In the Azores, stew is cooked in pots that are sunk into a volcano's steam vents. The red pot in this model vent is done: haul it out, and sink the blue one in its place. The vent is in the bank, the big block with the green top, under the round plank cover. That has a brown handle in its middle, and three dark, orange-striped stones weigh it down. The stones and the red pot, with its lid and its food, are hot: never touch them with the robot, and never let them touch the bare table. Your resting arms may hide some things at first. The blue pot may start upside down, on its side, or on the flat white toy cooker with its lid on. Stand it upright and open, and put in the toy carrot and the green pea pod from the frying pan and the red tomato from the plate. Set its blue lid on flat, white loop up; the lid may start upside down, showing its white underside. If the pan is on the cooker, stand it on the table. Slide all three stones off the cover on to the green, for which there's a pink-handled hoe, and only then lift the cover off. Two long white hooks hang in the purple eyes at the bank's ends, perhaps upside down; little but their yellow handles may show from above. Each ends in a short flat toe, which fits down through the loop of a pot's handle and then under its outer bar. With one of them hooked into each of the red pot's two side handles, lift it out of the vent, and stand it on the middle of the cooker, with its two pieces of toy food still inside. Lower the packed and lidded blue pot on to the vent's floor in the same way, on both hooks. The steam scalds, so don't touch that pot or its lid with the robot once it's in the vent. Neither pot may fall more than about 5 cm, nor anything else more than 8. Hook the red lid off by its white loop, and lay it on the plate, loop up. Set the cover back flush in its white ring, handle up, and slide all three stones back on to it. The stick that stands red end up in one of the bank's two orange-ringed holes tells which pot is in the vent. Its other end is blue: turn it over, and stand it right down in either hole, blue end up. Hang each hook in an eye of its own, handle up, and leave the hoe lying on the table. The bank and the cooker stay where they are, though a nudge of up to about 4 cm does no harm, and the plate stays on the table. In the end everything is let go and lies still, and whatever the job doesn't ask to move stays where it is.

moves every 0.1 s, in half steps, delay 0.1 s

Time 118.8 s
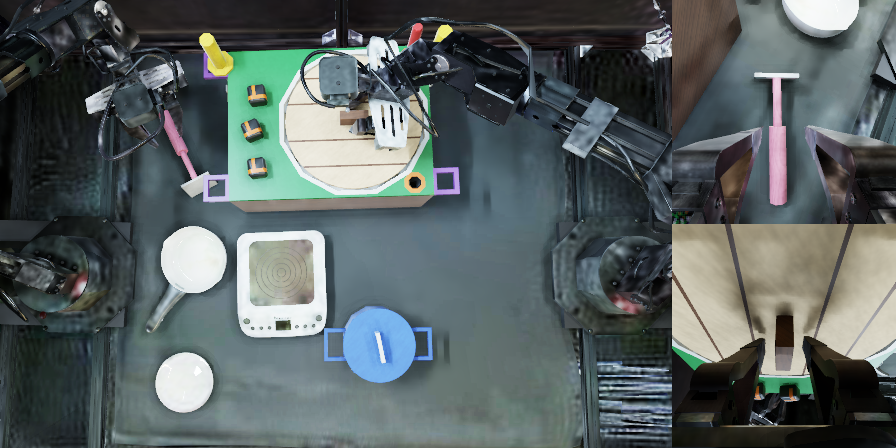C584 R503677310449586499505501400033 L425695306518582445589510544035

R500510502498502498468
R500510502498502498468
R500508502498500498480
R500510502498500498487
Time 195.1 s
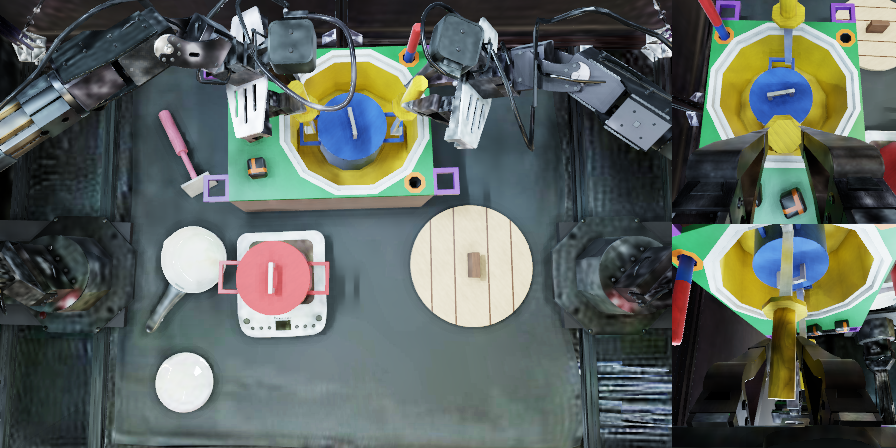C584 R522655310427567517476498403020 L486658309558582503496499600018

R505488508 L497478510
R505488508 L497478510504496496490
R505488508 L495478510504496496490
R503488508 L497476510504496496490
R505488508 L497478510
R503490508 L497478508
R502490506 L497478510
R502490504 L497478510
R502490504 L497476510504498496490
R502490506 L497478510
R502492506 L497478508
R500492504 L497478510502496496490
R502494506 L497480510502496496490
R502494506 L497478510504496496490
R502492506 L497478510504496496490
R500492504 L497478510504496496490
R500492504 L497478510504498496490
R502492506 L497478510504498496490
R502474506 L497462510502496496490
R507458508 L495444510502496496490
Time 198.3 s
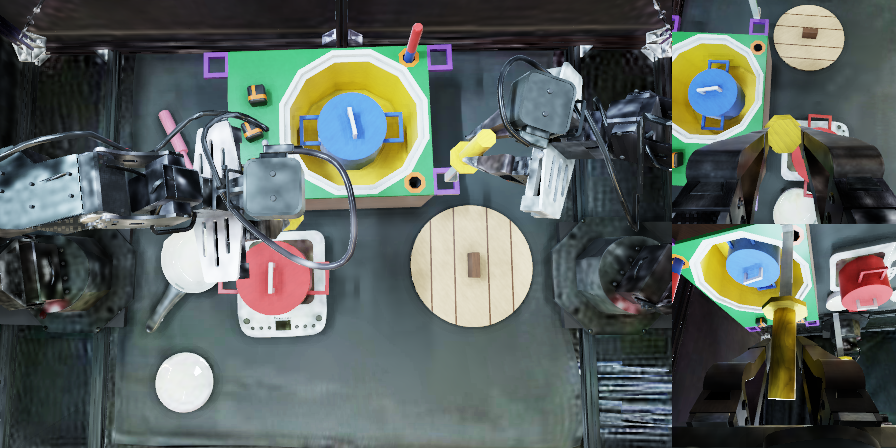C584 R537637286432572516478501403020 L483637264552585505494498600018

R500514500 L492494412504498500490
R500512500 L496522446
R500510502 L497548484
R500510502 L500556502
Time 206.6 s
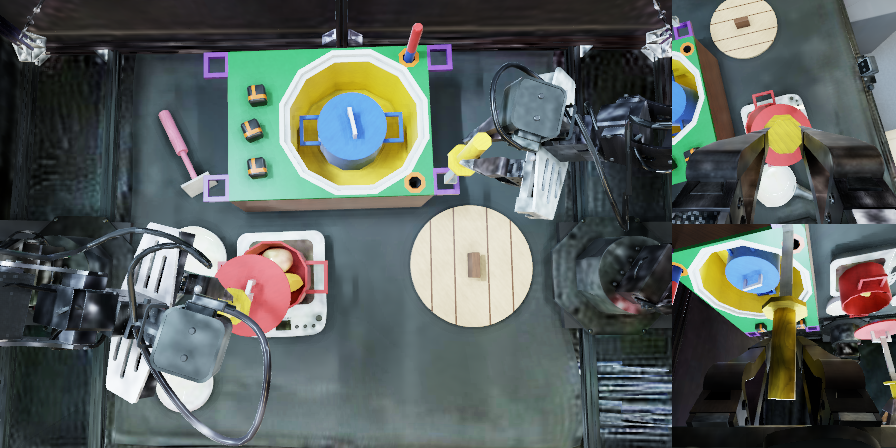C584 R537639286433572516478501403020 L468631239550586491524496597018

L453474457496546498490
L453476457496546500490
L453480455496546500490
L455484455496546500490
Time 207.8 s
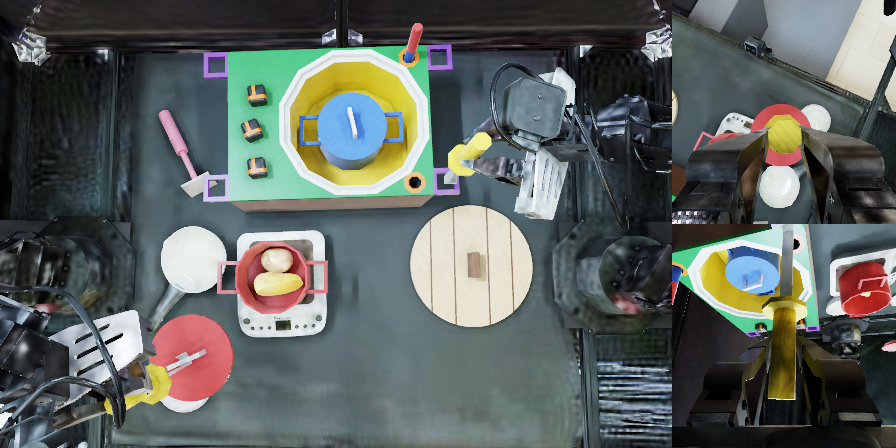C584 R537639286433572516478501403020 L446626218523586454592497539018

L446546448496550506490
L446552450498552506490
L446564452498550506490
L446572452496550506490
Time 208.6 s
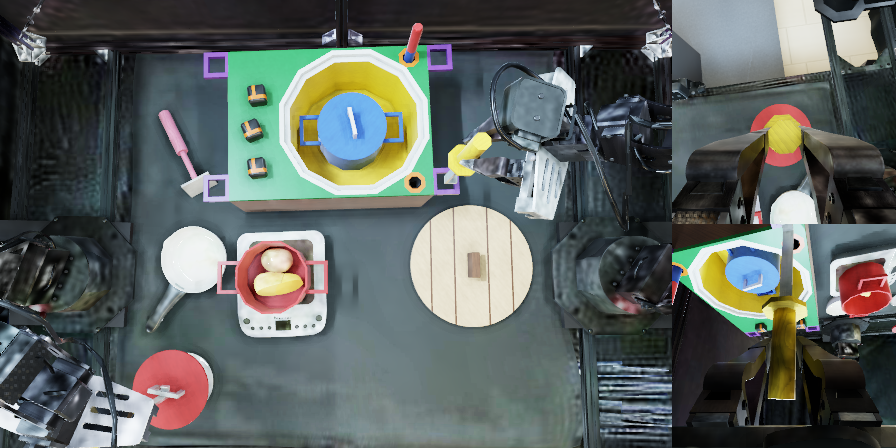C584 R537639286433572516478501403020 L432646204493586450599498483018

L483578487499508508490
L487574491498504506490
L487552493498502506490
L489528493498500506490
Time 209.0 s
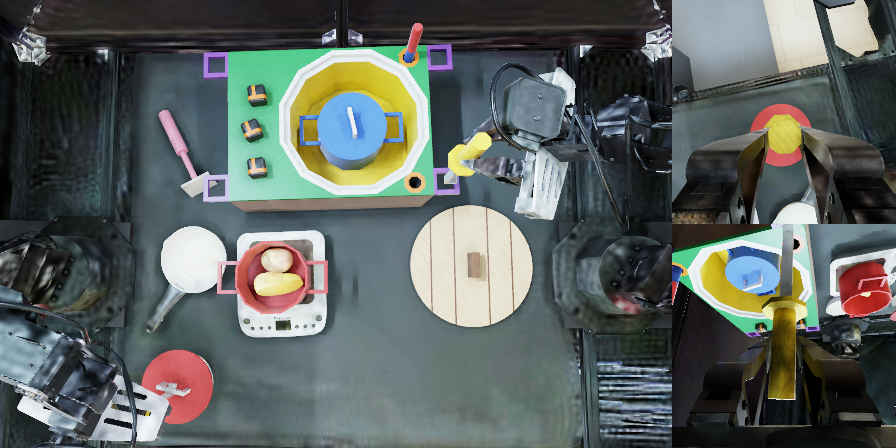C584 R537639286433572516478501403020 L430658203491586450598498478018

L488512495498500506490
L490508495498500506490
L488508495498502506490
L490508495498502506490
L488508495498500506490
L488508495498500506490
L488508495498500506490
L488506495498500506490
L488506495496500506490
L488506495498500506490
L488506495498500506490
L490506495498500506490
L490506495498500506490
L490506495498500506490
L490506495498500506490
L490506495498500506490
L490506495
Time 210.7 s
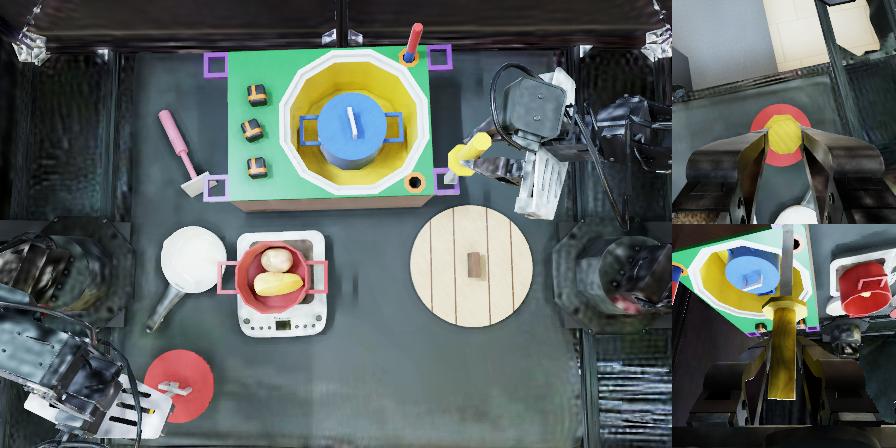C584 R537639286433572516478501403020 L430659203490586450598498478018

L494504496
L496502498
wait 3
L498520498
L498536496
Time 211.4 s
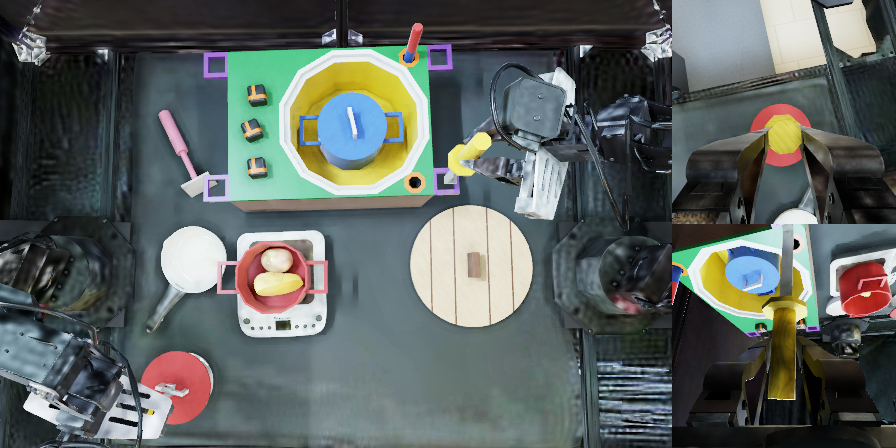C584 R537639286433572516478501403020 L429660202488586450598500478018

L498544496
L498544496
L500540498
L502532498
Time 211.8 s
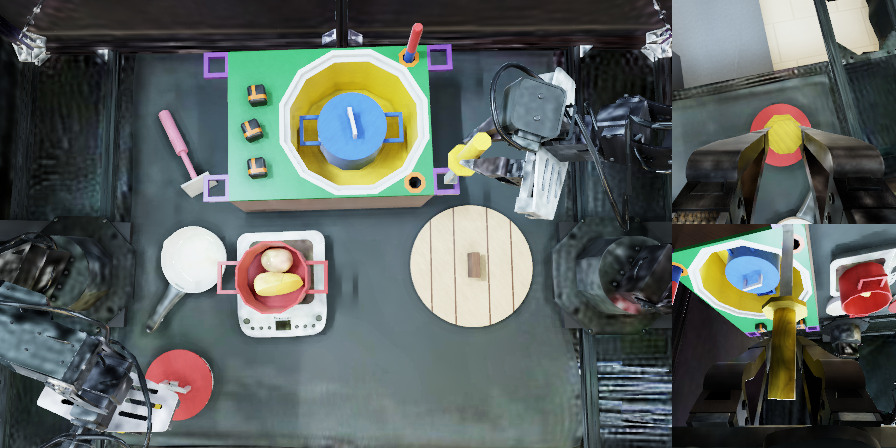C584 R537639286433572516478501403020 L429667202488586450598501479018

L500528500
L500526500
L500518500
L500508500
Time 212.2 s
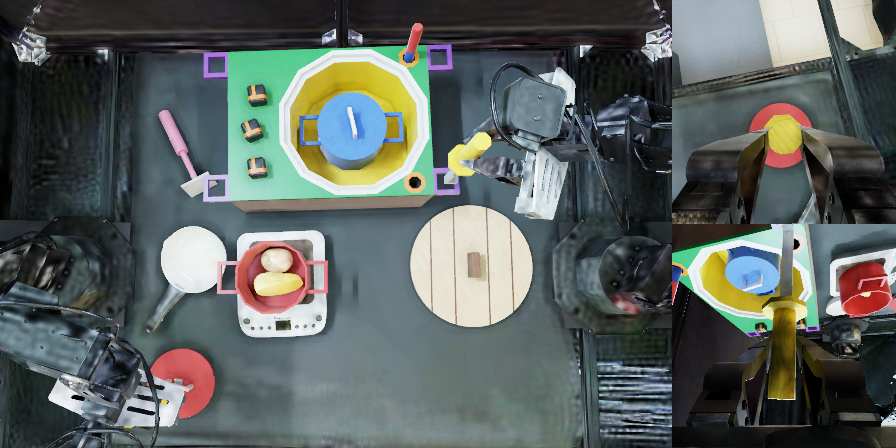C584 R537639286433572516478501403020 L429672202488586450598501479018

hold
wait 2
L500500498
L500500496
L497500490
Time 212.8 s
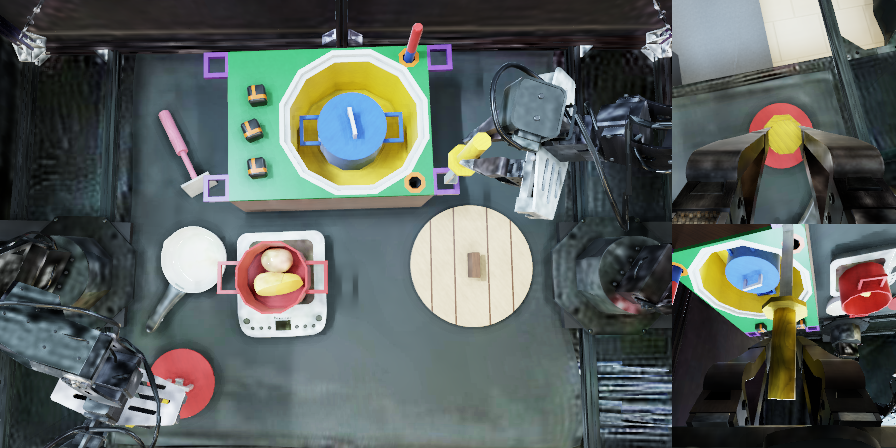C584 R537639286433572516478501403020 L429673202488586450598501478018

L495500486
L495500482
L496498478
L496498478
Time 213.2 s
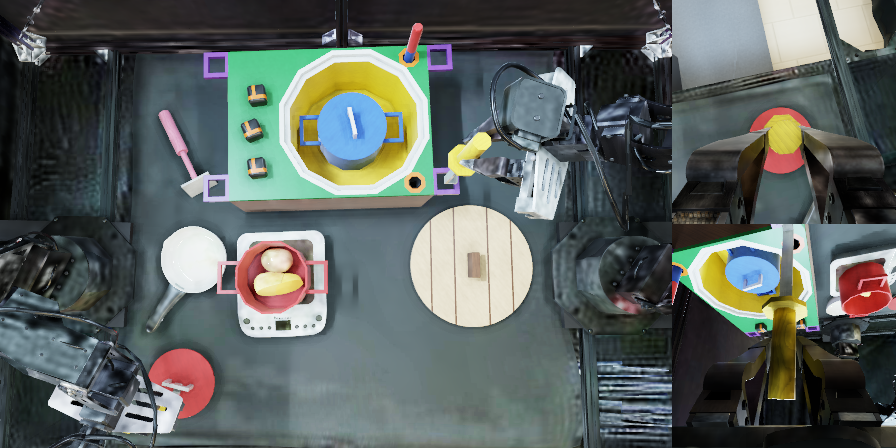C584 R537639286433572516478501403020 L428673199488586450597501477018

L498496476
L500496478
L501494480
L503488484
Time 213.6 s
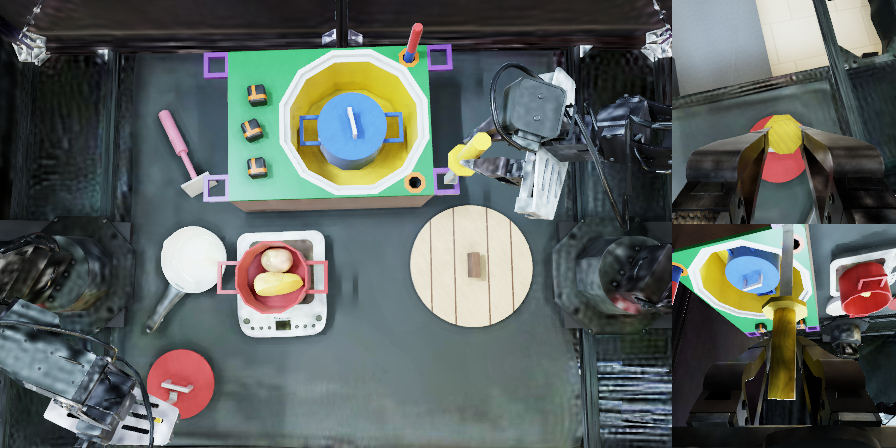C584 R537639286433572516478501403020 L426673196487586450597502477018

L503484488
L505468490
L506454494
L506438496
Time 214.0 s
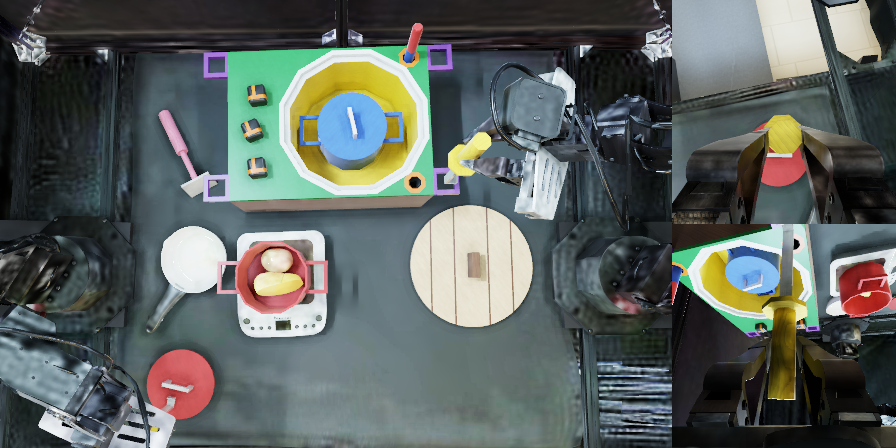C584 R537639286433572516478501403020 L426672194487586450598502478018

L504426498
L504446498
L504468500
L506484500
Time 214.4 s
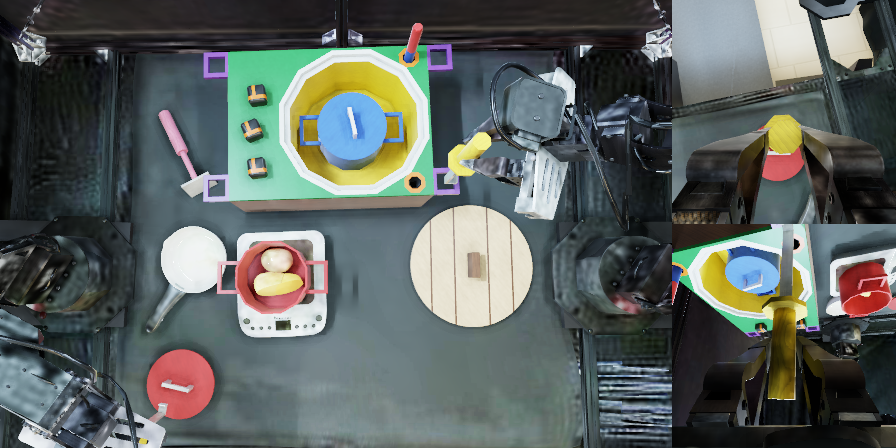C584 R537639286433572516478501403020 L426663194486586450597503478018

L506486500
L504488500
L504488500
L504488500
L506488500
L506488500
L504490500
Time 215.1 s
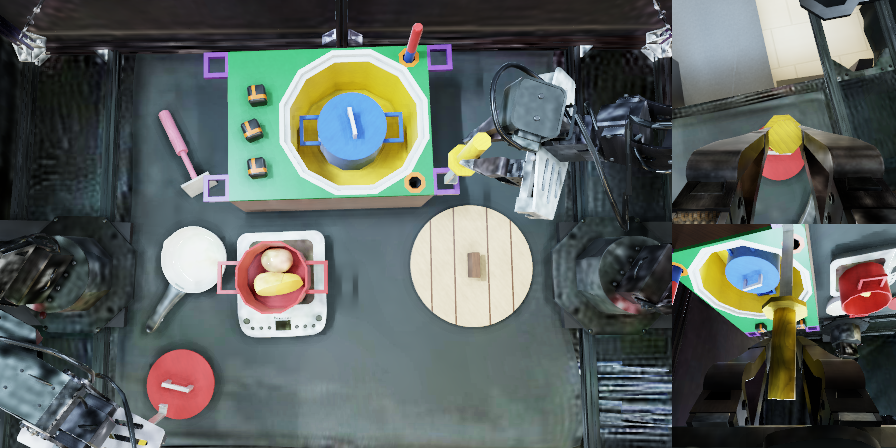C584 R537639286433572516478501403020 L426662194487586450597502478018

L504492500
L504492500
L504492500
L504492500
L504492500
L502494500
L502496500
hold
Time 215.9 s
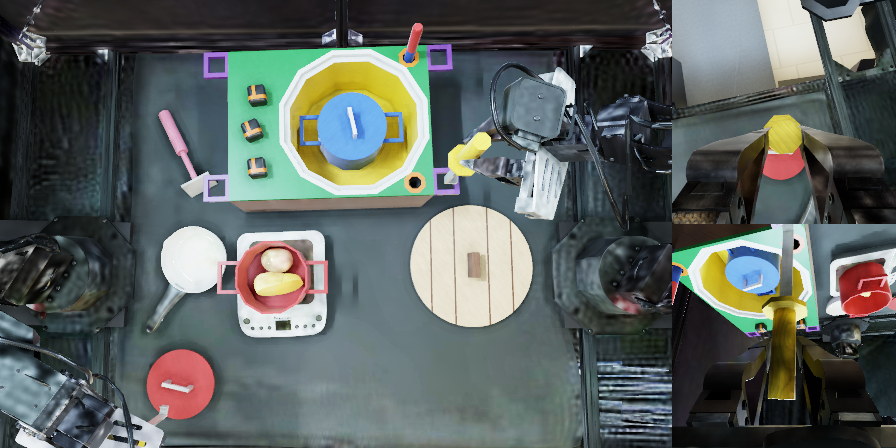C584 R537639286433572516478501403020 L426661193488586450598501478018

hold
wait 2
L503472518500490500490
L506444532498480500490
L512446553498466500490
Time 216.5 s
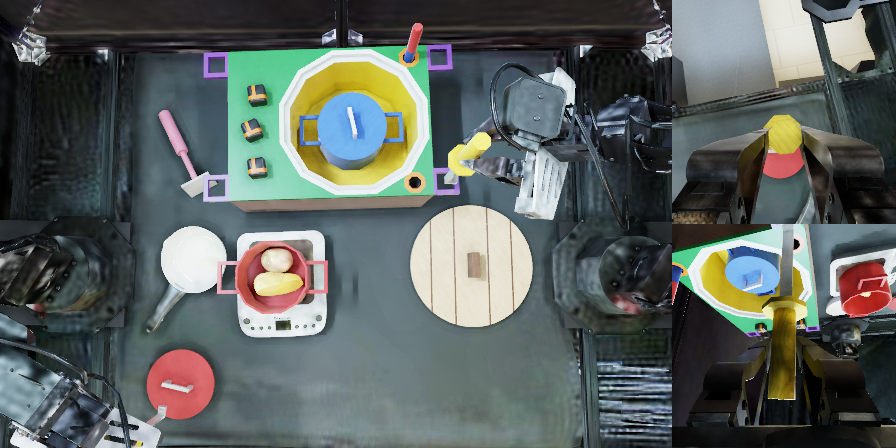C584 R537639286433572516478501403020 L426658194489586450598501481018

L517462565500456500490
L522478587500442500490
L521486603500432500490
L522494617500424502490
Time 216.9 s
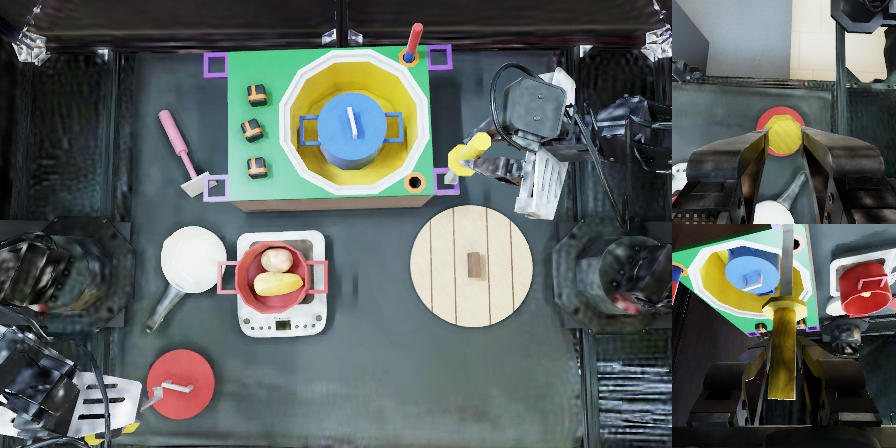C584 R537639286433572516478501403020 L428651203502585448600500503018

L523496619500422504490
L523498619500422504490
L521498619500422504490
L521498619500422504490
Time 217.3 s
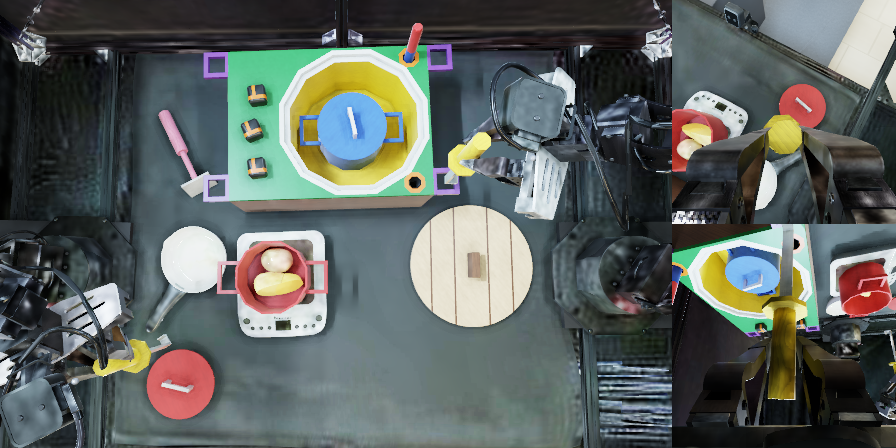C584 R537639286433572516478501403020 L432647225529584455585499553018

L521498619500422506490
L521498619500422506490
L521494621500422504490
L523488623500422502490
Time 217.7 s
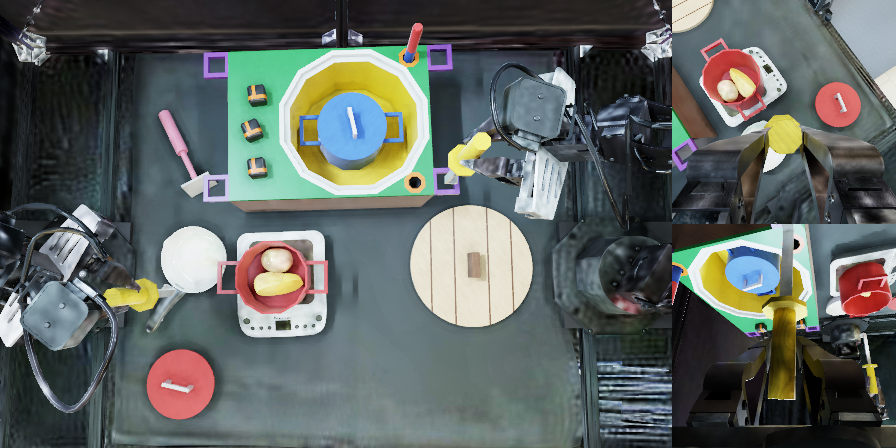C584 R537639286433572516478501403020 L435645245545585473551501586018

L523488623500422500490
L525488623500422500490
L523488625500424502490
L523488625500424502490
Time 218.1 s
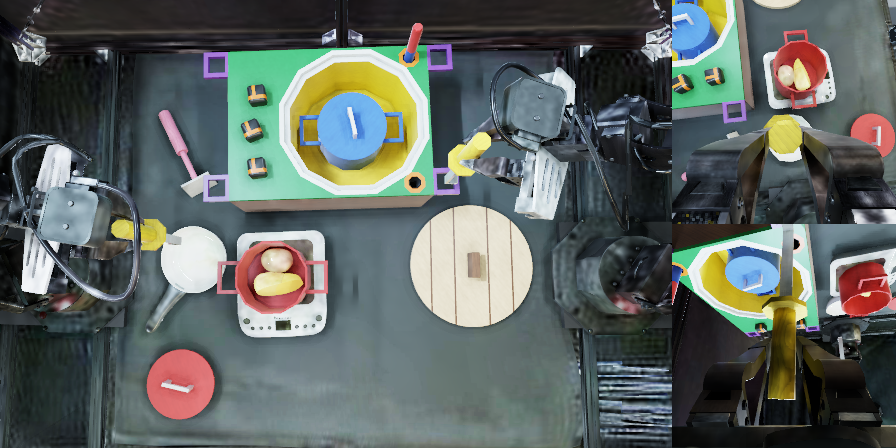C584 R537639286433572516478501403020 L439642264553585496505502600018

L521488627502424502490
L521488625502424502490
L519488627502424502490
L517488627502424502490
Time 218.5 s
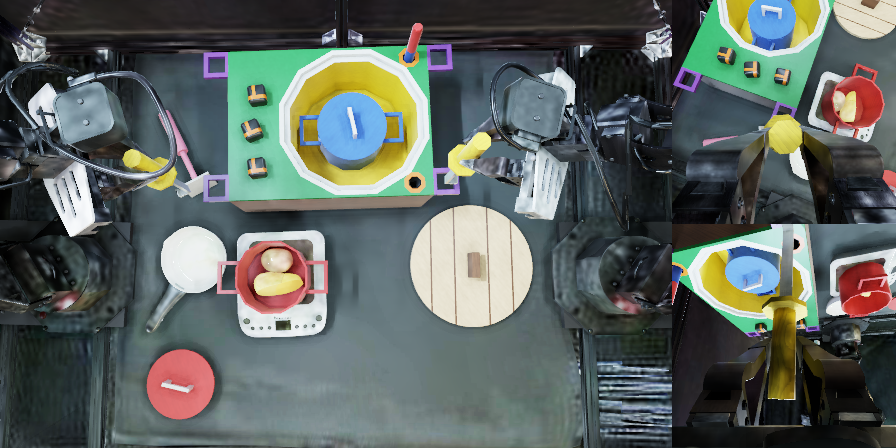C584 R537639286433572516478501403020 L443640284548585519459503591018

L515488629504424504490
L515486629504424504490
L515486629504424504490
L511486630502424504490
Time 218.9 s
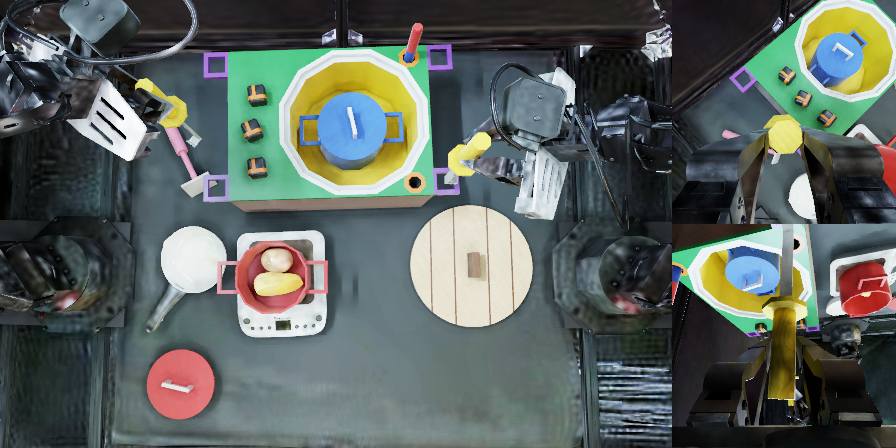C584 R537639286433572516478501403020 L446637301536586537426503567018

L509486628502424506490
L506488616502430506490
L504488606504438506490
L501498592504446506490
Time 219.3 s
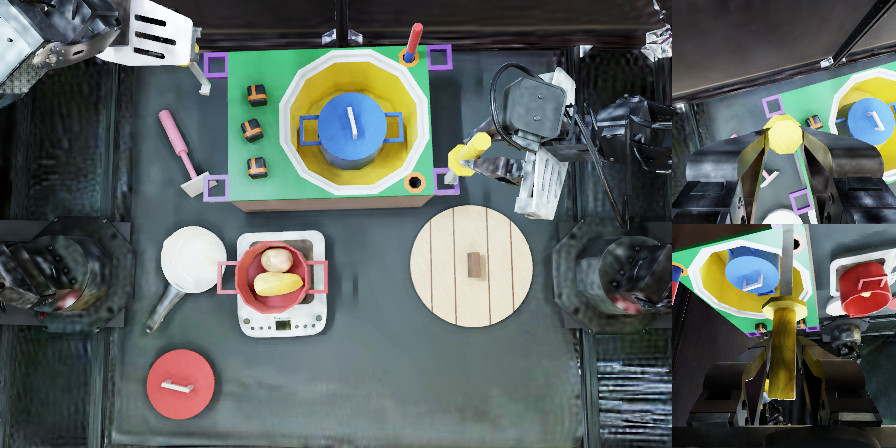C584 R537639286433572516478501403020 L450635323513586549403502522018

L498508584504450504490
L494532561502466504490
L491552539504480504490
L490538523504492504490
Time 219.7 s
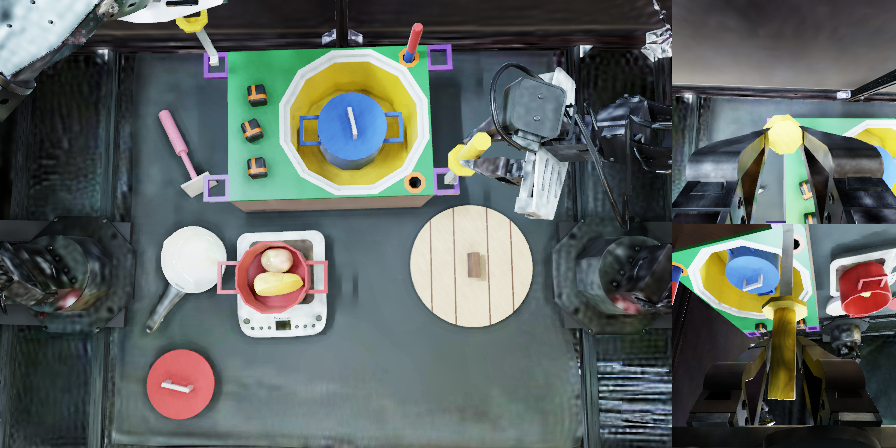C584 R537639286433572516478501403020 L452638334500586551400502497018

L489524515502496504490
L487512511
L487508511
L487508511
